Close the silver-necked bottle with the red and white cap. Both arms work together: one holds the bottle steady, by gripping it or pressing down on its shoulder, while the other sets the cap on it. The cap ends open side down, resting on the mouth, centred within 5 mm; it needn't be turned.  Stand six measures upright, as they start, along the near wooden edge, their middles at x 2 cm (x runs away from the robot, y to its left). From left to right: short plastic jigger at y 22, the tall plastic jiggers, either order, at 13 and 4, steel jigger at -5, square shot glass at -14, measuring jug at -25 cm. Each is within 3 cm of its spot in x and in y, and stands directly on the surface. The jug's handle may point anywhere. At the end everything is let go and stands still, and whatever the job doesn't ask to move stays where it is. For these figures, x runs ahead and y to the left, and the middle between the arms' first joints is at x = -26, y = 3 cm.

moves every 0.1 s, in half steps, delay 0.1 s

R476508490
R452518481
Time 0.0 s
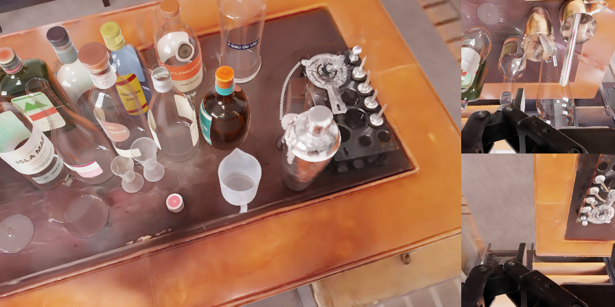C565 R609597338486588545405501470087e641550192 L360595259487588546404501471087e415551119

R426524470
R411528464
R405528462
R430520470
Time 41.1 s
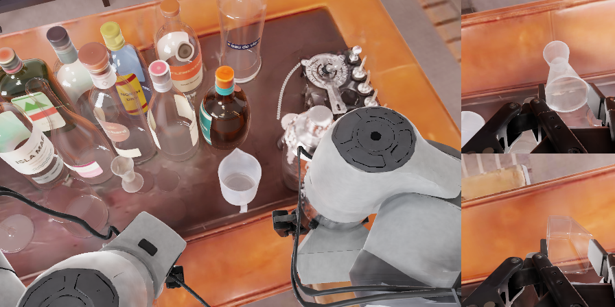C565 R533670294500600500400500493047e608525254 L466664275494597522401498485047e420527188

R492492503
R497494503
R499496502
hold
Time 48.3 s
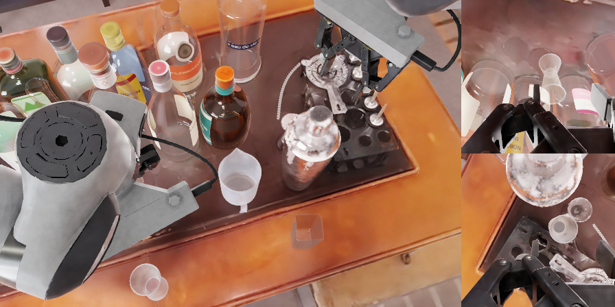C565 R543642347482597481429501571063e613526268 L455658313487595527414502450057e438537198

R493538508495500507500 L497502529496494505500
R490532503497500507500 L499502523497496503500
R488526497498498506500 L503502520
R487524495498498506500 L503502519
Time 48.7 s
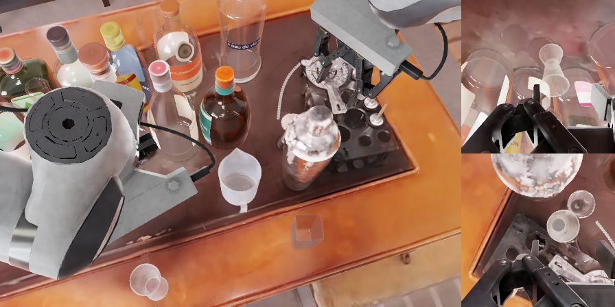C565 R544649348481596480431502572063e612528273 L453659318485595527415501447057e441539201

R487522490498496506500 L501502518
R487522490500496506500 L502500516
R486520488500496506500 L503500514
R484520487500496506500 L505500515
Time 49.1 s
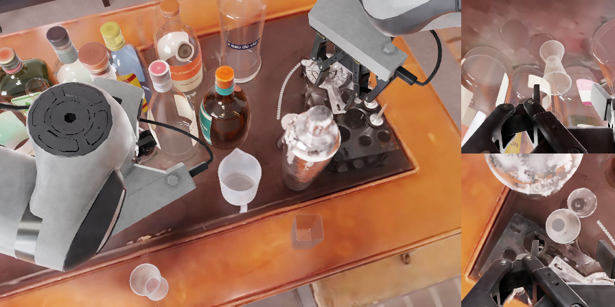C565 R543653349481596480431501572063e611528275 L452661320485595527415501447057e443541203

R484518487498496506500 L505500515
R484514487498496506500 L506498513
R485508490498496506500 L507496509
R487504490498496506500 L509494506
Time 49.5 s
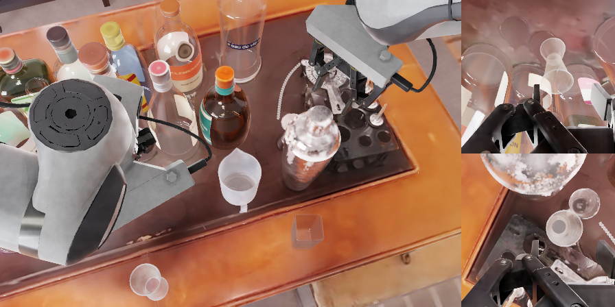C565 R543655348481596480431502572063e611529276 L451662321484595527415501447057e443542204

R487500490498496506500 L509492504
R488498491500496506500 L509492504
R488498491500496506500 L507494503
R488498491 L504496501
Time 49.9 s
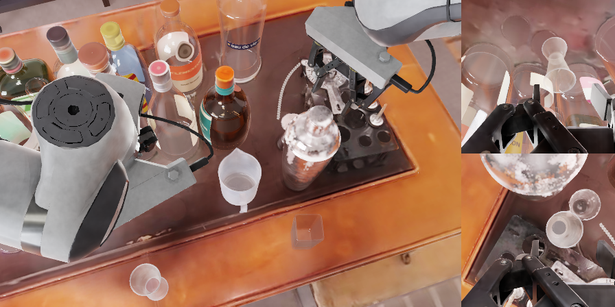C565 R542656348481596480430501572063e611529277 L452661321484595526415501447057e443542204

R494498493
hold
hold
hold
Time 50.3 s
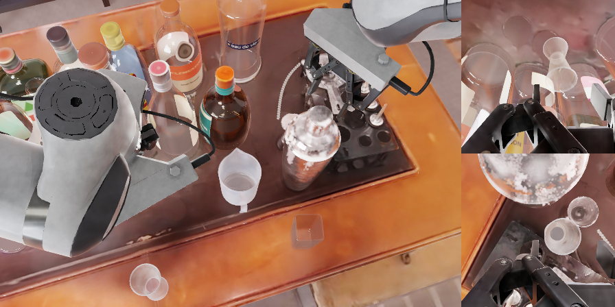C565 R541656347479595479429500571063e611529276 L453661322484595525415500447057e443542205

hold
hold
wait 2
R496518494 L498520506
R491538490 L494540510
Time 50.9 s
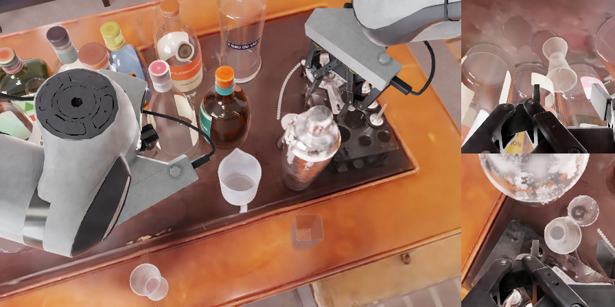C565 R541656347479595479430500571063e611529277 L453661322484596525415500447057e444543205

R489552489 L491552516
R486558488 L489556522
R486554492 L492546525
R486546497 L495536524506502502500
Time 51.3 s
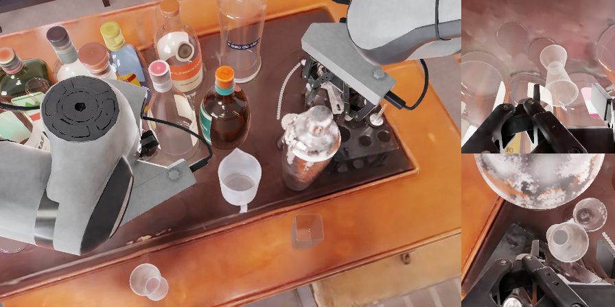C565 R541661345479596480429499571063e610530278 L451668322485596522416499446057e445545208

R489532500 L498518521506502502500
R490520503 L501506518506502500500
R490512503 L502498516506502500500
R490508504 L503496514507502499500
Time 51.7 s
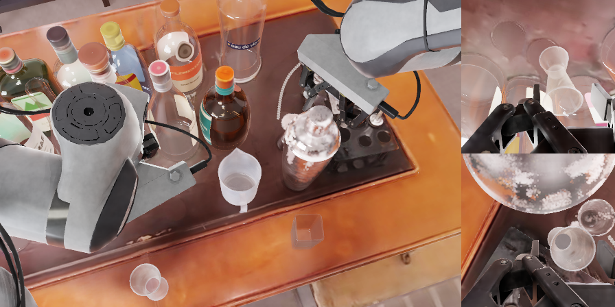C565 R540665344479596480429500571063e609531280 L451672323483596522416498446057e448548210

R490506503498500499460 L502496512507502499460
R492506503498500499460 L502498512507502499460
R491506505498502499460 L501498507504502500460
R493504506498502499460 L499500504502502501460
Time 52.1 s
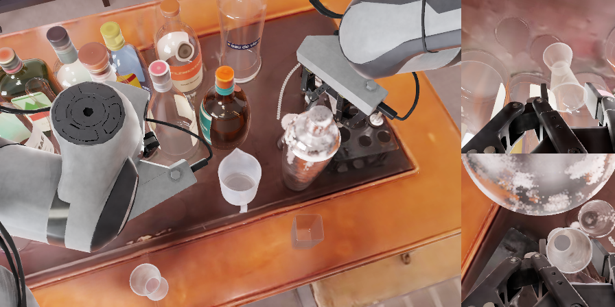C565 R540666344479596480429500571048e608531281 L451671324484596524415499447042e448548210

R494504504498502499460 L498502499502500501460
R497504501498502499460 L498500499500500500460
R500504500498500499460 L499502497500500500460
R501504498
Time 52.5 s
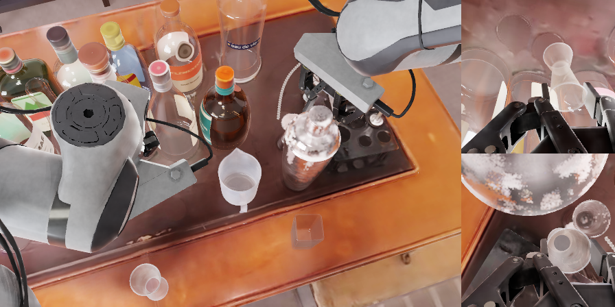C565 R539666345479596480430500571046e608531281 L451671325484596525415500447040e448548210

R503504497
R503504497
R503504497
R501490496 L496476490
R501476498 L492450482
R499466504 L500430461500504500490
R498456510 L511416440498508499490
R500452515 L520418424496512499490
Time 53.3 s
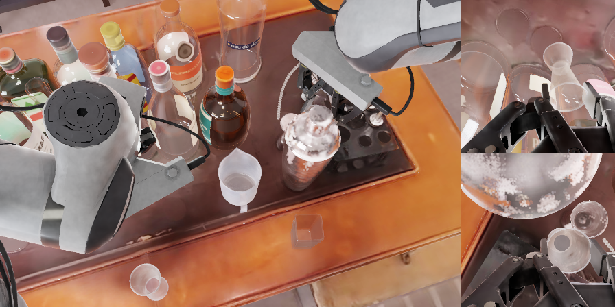C565 R538665346478595479430500571046e608532282 L450667325484595527415500448040e447546207

R499452525 L518436402494522498490
R499452534 L512456389492530499490
R502458533 L505474396492528499490
R494454541 L499486394493536497490
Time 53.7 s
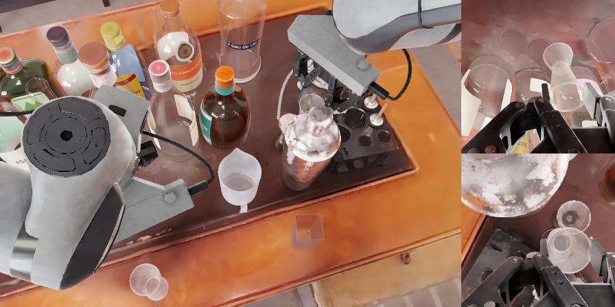C565 R535660349478595479430499571046e608532282 L453658314485595529410499457040e441538197

R484452545 L495492395495544496490
R474436539 L490496395495548496490
R468420532 L493504394492548493490
R472424521 L498510409490540492490
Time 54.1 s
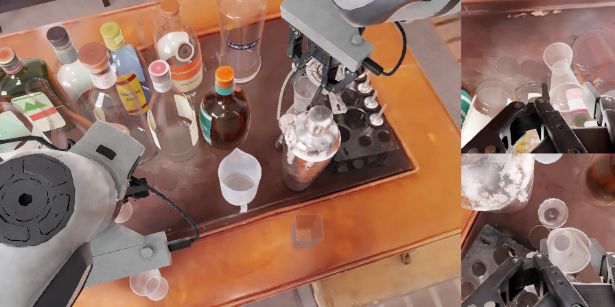C565 R532654354478595479430499571046e608532283 L451656303489594532403497476040e431531190

R470418505 L498518413490538492490
R471414491 L499520418491538494490
R473410483 L496516425494536498490
R470408467 L493516422496536499490
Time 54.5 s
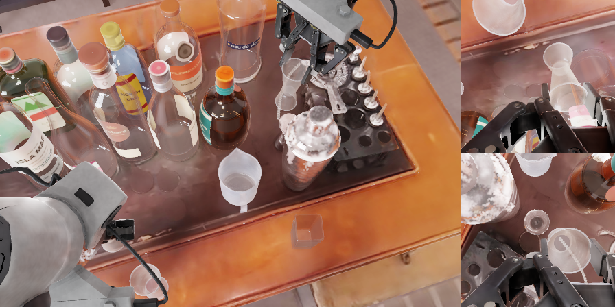C565 R526644356477595478430500571046e607532283 L450657291498595530400499495040e420527185

R468408455 L490512418500536500490
R467410448 L483510418502536501490
R466426435 L480516421504526501490
R465440426 L478520425504518501490
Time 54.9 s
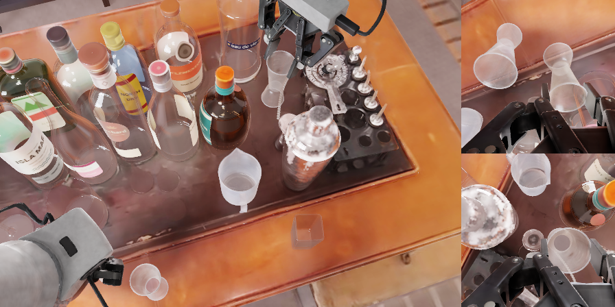C565 R518634351477595478430500571046e607531279 L448661279505596528401501513040e416525180

R465454419 L481526428504512501490
R467470411 L488532450502506501490
R470482408 L494536472
R473490405 L503540488
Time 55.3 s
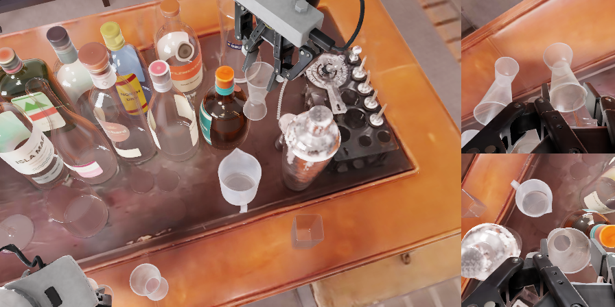C565 R509629340479595478429501571046e606529275 L445665269505595529402500519040e415525177

R474498408 L510532496
R474502408 L513524499
R476506410506504502490 L514514501
R477512411506504502490 L514506501
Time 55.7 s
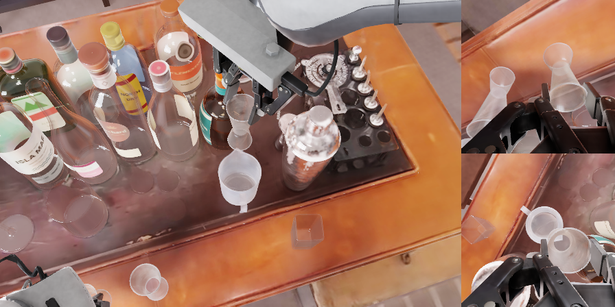C565 R503631327480595477429502570046e604529271 L444669268505595530402499519040e415525181

R479514412506504502490 L514504501
R481518413504504501490 L514502501
R485522414504504501490 L514502503
R486526417506504502490 L509500504
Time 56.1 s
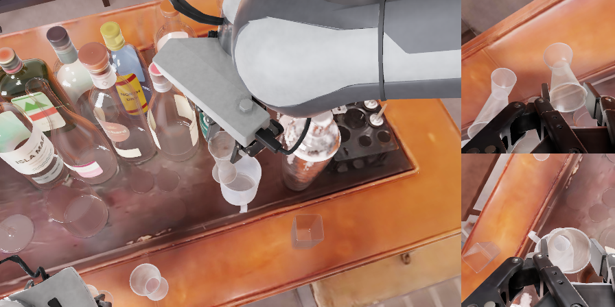C565 R497635314481595477429503570046e603528268 L445670268505595530402499519040e415525182

R488528418506504502490 L506500502
R490532418506504502490
R491536421
R490540423
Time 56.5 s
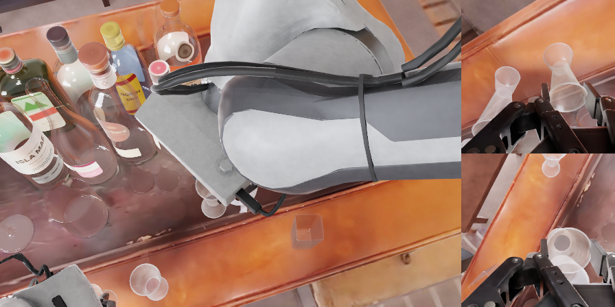C565 R492641301481596478429502570046e602528266 L446670268506595529402500519040e414525183

R490546427
R488552428
R489554431
R494538455
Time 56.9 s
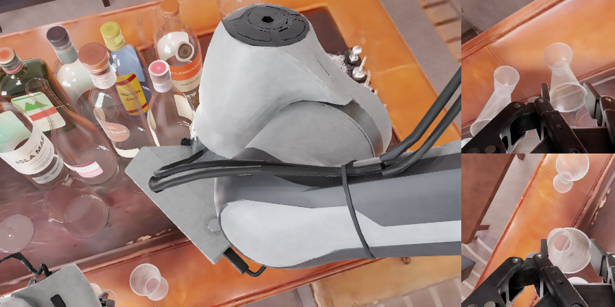C565 R490649289480596478429502571046e600529266 L446670268506595529402500519040e414525183

R496538466
R499536476
R499536480
R499534480
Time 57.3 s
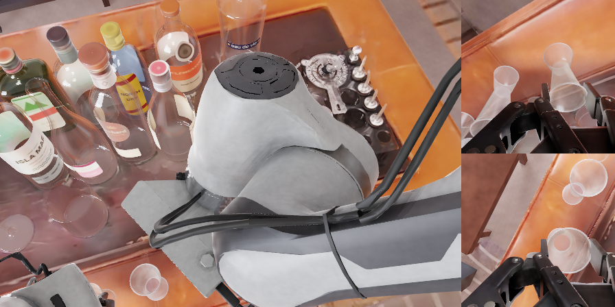C565 R488657282480595477430502571046e596530268 L446670268506595529402500519040e414525183

R501526487
R504522495
R506518502
R509516506 Le511502494
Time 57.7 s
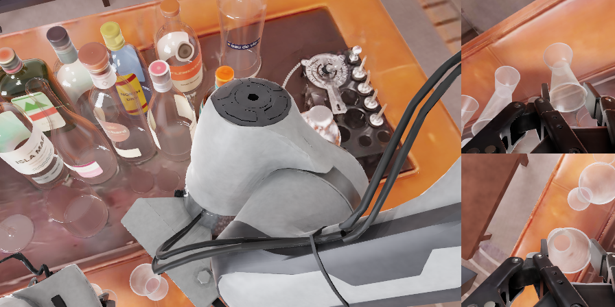C565 R487661279480595477430502571046e594532269 L446670268506595529402501519040e414525183

R508516507 Le511502494
R508516507506498500490
R508516507506498500490 L497498503
R508512507506500500490 L496498505
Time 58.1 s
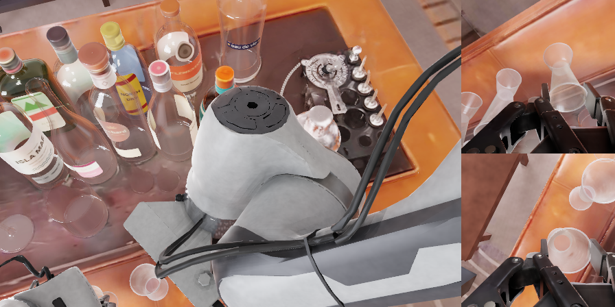C565 R487664279480595477430503571046e592533271 L446670268506596529402501520040e415525183

R510506508506500500490 L496498505
R509500510506500500490
R509496510508500501490
R509494510508500501490
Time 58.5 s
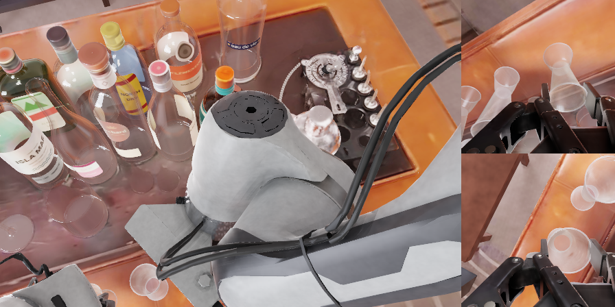C565 R487666279480595476430503571046e591534272 L446670268506596529402500519040e415525183

R509496510508500501490
R512494509
R510494506
R510492506
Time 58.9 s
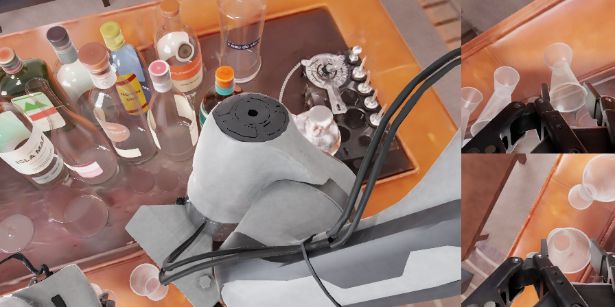C565 R487666280479595478430501571046e591534272 L446670268506596529402500519040e416525182

R507494503
R504494500
R503496499
hold
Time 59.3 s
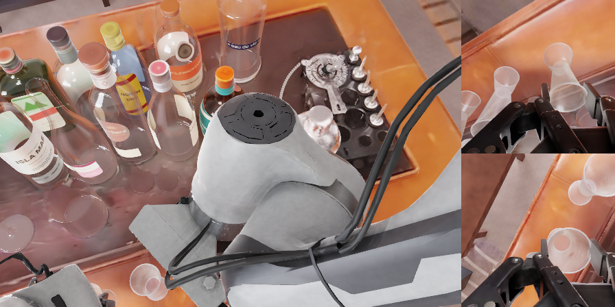C565 R488665280479596480430500571046e592533270 L446670268506596529402500519040e416525182

hold
hold
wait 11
R498510499 L500508500
R498518499 L500516500
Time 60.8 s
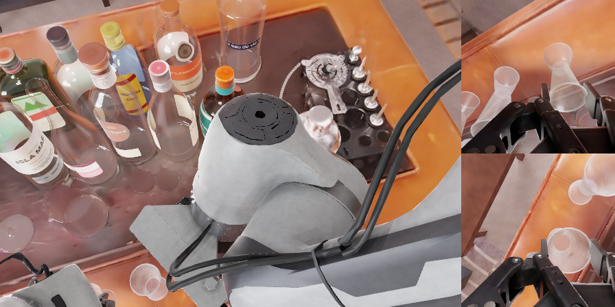C565 R488665280479596480430500571046e593532270 L446670268506596529402500519040e416525183

R498518499 L501516498
R496514500 L504512500
R495508502499498502524 L508506501501500498525
R495508502499498502524 L509502504503502497525
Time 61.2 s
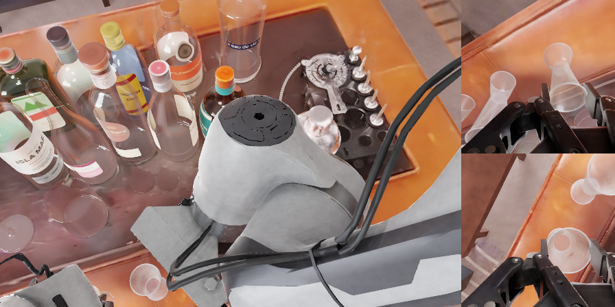C565 R488666280480596479430501572046e592533271 L444672268504596528402499519040e416526184

R495508502499498502524 L510502502503502497525
R495508502499498502517 L510502502503502497518
R495504502499498502507 L507502503503500497509
R495500502 L504504501
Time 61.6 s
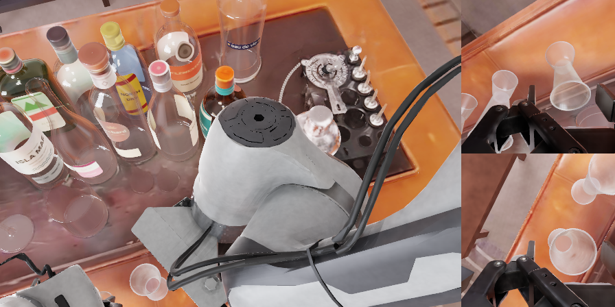C565 R488667280480596479430501572070e592533271 L445672268505596529402499520066e416526184

R497498503
R497496503
R497498501
R500498500
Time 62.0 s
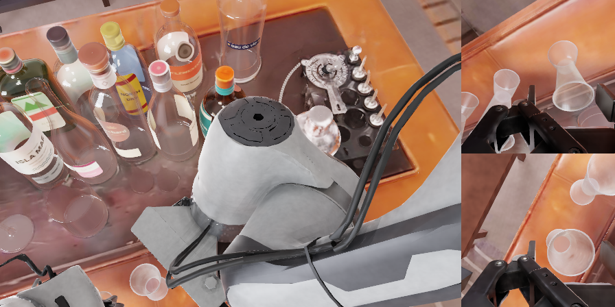C565 R488667280479596479430500571069e591534272 L446672268506595529402500519066e416526186

hold
hold
R508478507 L497476501
R516454515 L497454501
R530426544500496500500 L496426499
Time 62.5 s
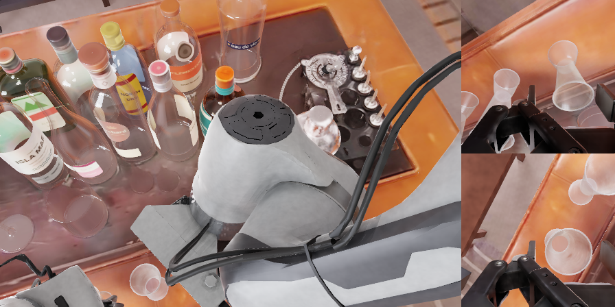C565 R488667281479595479429500571069e592533271 L446672269506595529402501519066e415525185

R542402566500492500500 L500402496
R553394588498482499500 L501384492
R558394598497474501500 L501372487
R553410592496470500500 L499388482500504500512
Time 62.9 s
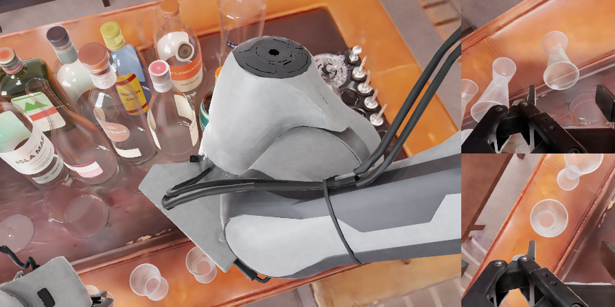C565 R492656292479595477426499567069e598530269 L444662269505596529402499518065e415526171

R545426582495468502500 L497406480501504498512
R536438571493468501500 L499424476499504497510
R532444566493466501500 L500442474498504495510e493534405
R532446566493466501500 L500456472496504494510e493530420
